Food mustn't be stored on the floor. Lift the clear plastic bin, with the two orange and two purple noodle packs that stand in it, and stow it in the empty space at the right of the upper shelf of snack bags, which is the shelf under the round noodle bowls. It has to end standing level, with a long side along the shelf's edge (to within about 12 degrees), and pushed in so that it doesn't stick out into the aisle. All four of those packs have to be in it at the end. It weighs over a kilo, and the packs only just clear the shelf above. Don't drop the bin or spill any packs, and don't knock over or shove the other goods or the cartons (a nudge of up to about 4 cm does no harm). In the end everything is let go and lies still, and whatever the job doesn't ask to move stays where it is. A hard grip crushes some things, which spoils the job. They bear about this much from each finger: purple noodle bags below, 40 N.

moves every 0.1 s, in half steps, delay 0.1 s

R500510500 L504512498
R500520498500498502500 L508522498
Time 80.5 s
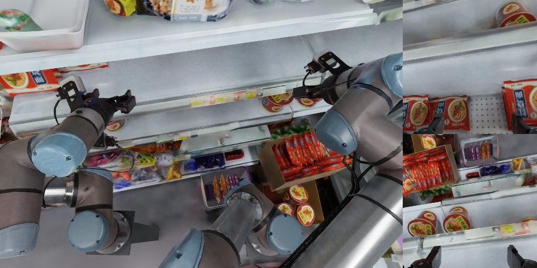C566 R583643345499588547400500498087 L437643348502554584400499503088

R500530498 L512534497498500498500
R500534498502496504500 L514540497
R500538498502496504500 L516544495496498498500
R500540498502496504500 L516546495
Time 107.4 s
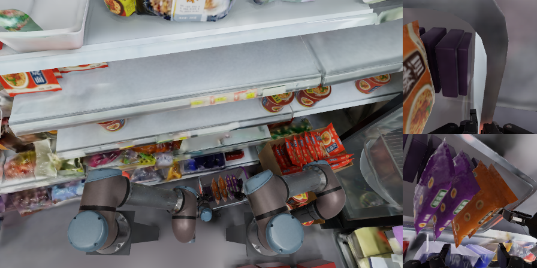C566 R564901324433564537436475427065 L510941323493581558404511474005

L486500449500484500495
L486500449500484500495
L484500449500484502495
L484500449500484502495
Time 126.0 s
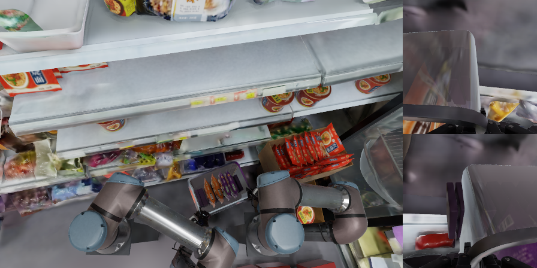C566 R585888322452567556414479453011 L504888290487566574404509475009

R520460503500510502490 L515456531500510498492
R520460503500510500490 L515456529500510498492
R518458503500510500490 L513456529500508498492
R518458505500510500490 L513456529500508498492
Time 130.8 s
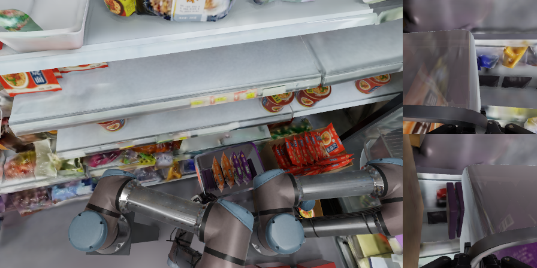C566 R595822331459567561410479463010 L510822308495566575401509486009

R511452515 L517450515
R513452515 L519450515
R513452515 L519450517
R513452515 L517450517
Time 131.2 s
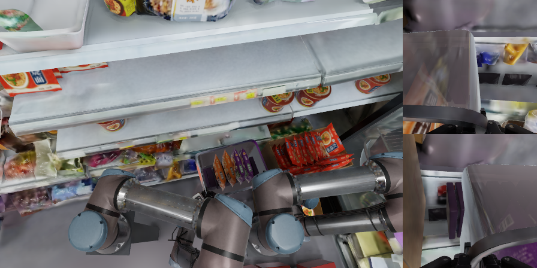C566 R596817332458567561410478462010 L512817309495566575401509485009

R513452515 L517448517
R513454515 L517450517
R511454513 L515450519500502498492
R510454510500502500490 L511450521
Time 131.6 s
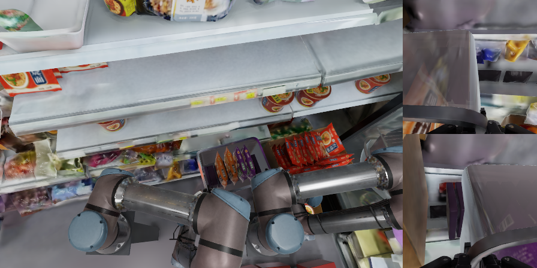C566 R598811334458567561410478462010 L514812311495566575401509486009

R508454508500504500490 L509450522
R506452508 L507450522500504498492
R506452508500506500490 L507450522
R506454508 L507450522500506498492
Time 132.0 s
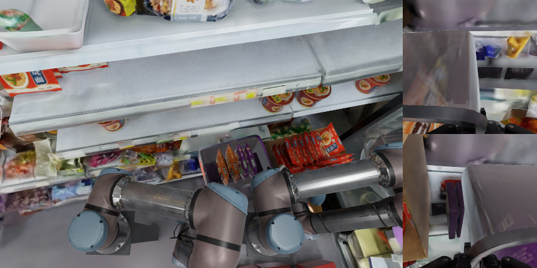C566 R599806335459568561409479463011 L514806313496566575401509487009

R502454506500506500490 L505450524500506498492
R500454504500506500490 L501450524500506498492
R498454504502508500490 L499450524500506496492
R496454502502508500490 L497450524500508496492
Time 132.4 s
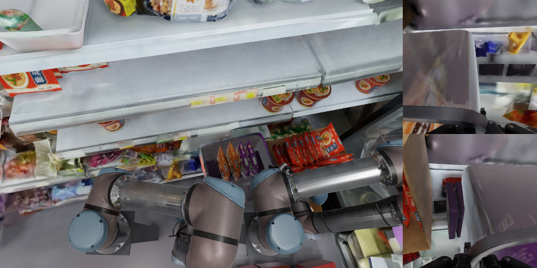C566 R600801336461568562409479465011 L515801316497566575401508489009

R496462502502506502490 L499458520500506496492
R498472502 L501468514
R498482502 L504478508
R498490502 L504486504
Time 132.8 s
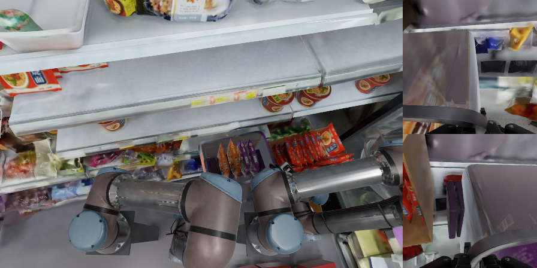C566 R600796336462567564408479468011 L514797318499566575401509492009

R498494500 L504490502
R498496500 L504492502
L504494502
L504494502
L504494502
L504494500
L504494500
L504494500
L504494500
L502494500
L502494500
R495496512 L501492512
R495494524 L501490524
R492492536 L500488536
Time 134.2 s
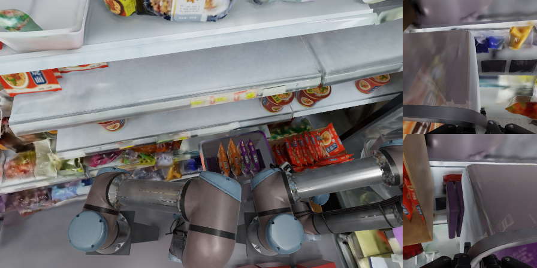C566 R600796337462567564408478468011 L514796319500566575401509492009

R492492542 L500488542
R492492546 L498490546
R490494548 L498492548
R490496548 L498494550
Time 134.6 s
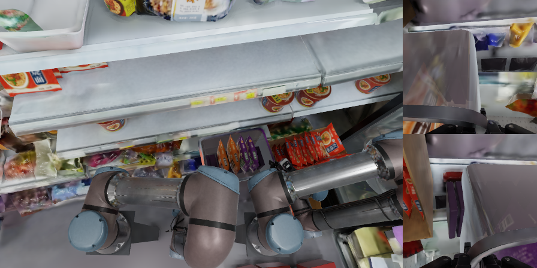C566 R599795341462567564408478468011 L513795323500566575401509492009

R488496549 L496494550
R488498549 L496494550
R488498549 L496494550
R486498549 L496494550
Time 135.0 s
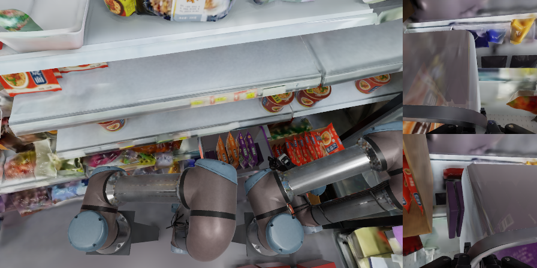C566 R598795347462567564408479468011 L512795329500566575401509492009

R486500549 L496496550
R486500549 L496496550
R486500549 L496496550
R486498549 L496494550
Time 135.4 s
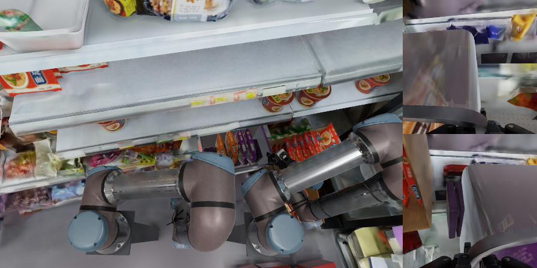C566 R597795353462567564408479468011 L511795335500566575401509492009

R486498549 L496494550
R486498549 L496494550
R486498549 L496494550
R486500549 L496494550
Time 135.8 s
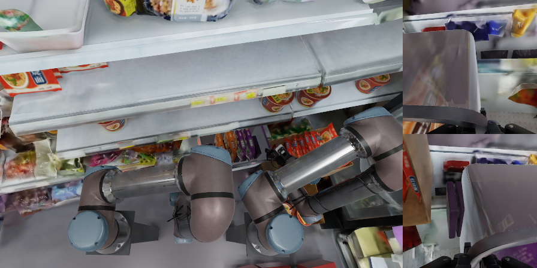C566 R596795359462567564408479468011 L510795341500566575401509492009

R486500549 L496494550
R486500549 L496494550
R486500547 L496496550
R486498549 L496496550
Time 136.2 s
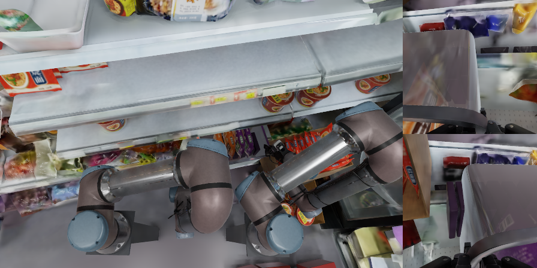C566 R595795365462567564408479468011 L508795347500566575401509492009

R486498549 L496496550
R486498549 L496496550
R486498547 L496496548
R486498547 L496494546
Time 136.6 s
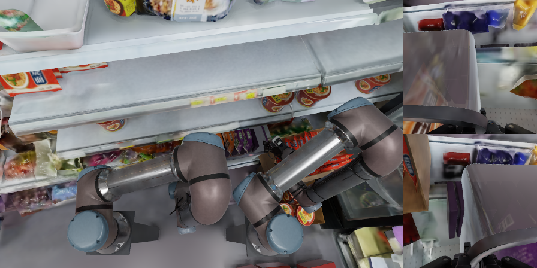C566 R594795370462567564408479468011 L507795353500566575401509492009

R488498537 L498494536
R488498535 L498494534
R488498531 L500496532
R488498531 L500496532
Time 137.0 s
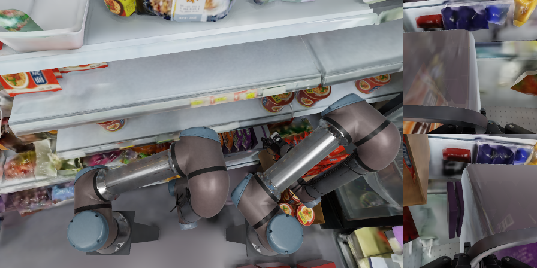C566 R592795375462567564408478468011 L506795358499566575401508492009

R488498531 L500496532
R491500528 L501496528
R491500526 L501496526
R491502524 L503498522
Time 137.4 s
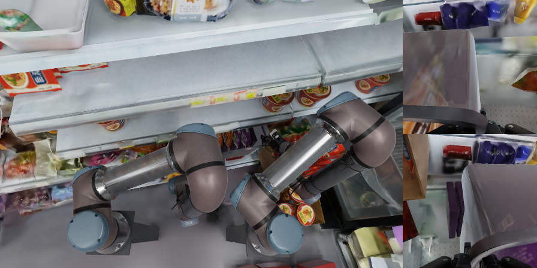C566 R592795379463567564408479468011 L505795361499566575401508492009

R491504522 L503498520
R491504520 L503500520
R491504518 L503500518
R491502514 L503498514
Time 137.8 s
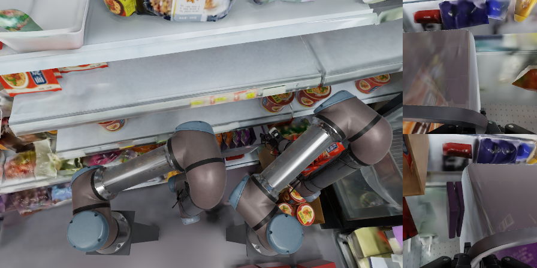C566 R591795381463567564408479468011 L505796364499566575401508492009

R493504512 L503500512
R494504510 L506500510
R494506508 L506502508
R494506508 L506502508
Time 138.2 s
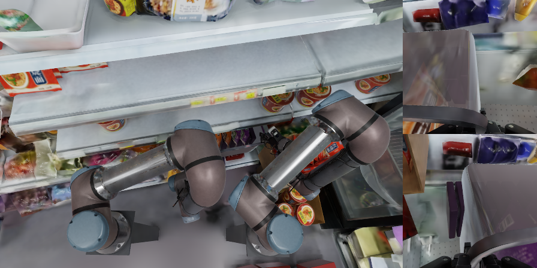C566 R591796383463567564408479468010 L505796365499566575401508492009

R494506508 L506502508
R494506508 L506500506
R494506506 L506500506
R494504506 L506500506
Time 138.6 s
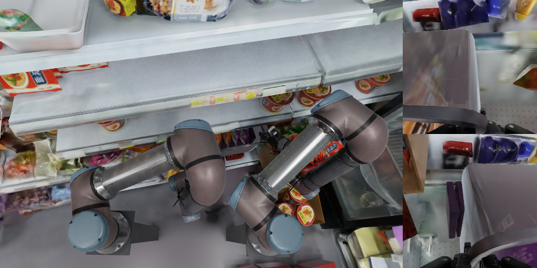C566 R591797384463567564408479468010 L504797366499566575401508492009

R494504506 L506500506
R494504506 L506500506
R494504506 L506500506
R494504504 L506500504
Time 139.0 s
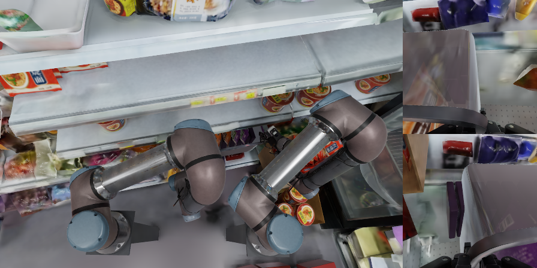C566 R591797384463567564408479468010 L504798367499566575401508492009

R494504504 L506500504
R494506504 L506502504
R494506504 L506502504
R494504504500500500539 L506500502500500496540
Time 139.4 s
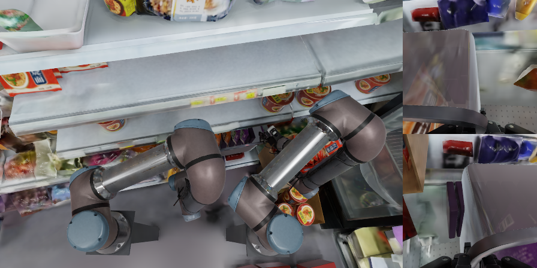C566 R591798385463567564408479468010 L504798367499566575401508492009

R494502502500500500539 L506498502500500496540
R494502502500500500539 L506496502500500496540
R494502500500500500539 L506496500500500496540
R500500500500500500531 L502498500500500498528
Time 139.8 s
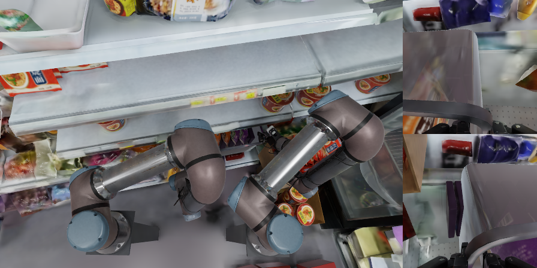C566 R590799385462567564408478468025 L505798368500566575401510492030

R500500500500500500517 L500498500500500500513
hold
hold
hold
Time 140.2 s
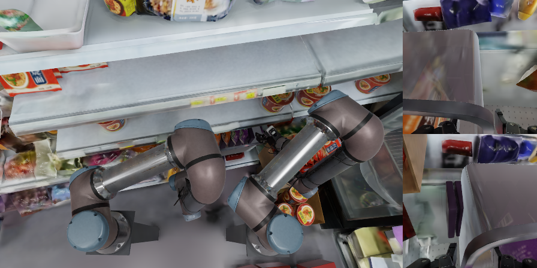C566 R590799385462567564408479468049 L505798368501566575401510492050

hold
R504492492 L500492492
R507482484 L501484484498500500500
R509474476 L501476476
R511468473 L501472470
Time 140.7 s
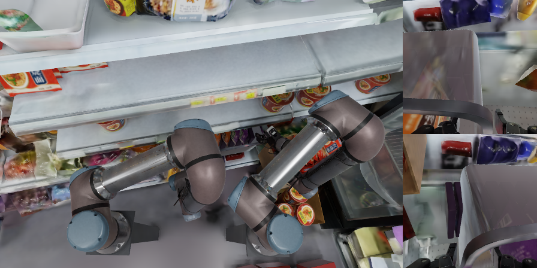C566 R590798384462567564408478468049 L505798367500566575401510492050

R512466469500502502500 L504470468498498498500
R512464469 L504468466
R512466465 L504470464
R512468463 L506472462498498500500
